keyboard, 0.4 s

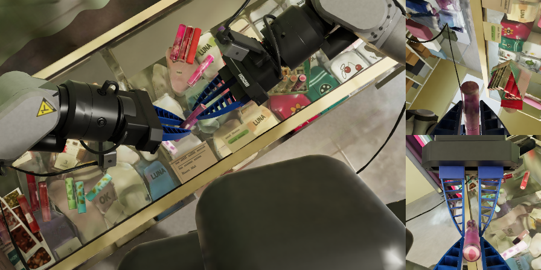R -1 753 188, -78 32 -54, -39 44 81, 16. L -36 766 163, 76 65 2, -39 44 81, 18. Camera 950, 0 98 19, 100 0 0

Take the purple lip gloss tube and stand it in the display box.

R> d25 f1 w9 i3 l2 x16 L> a6 r5 z14
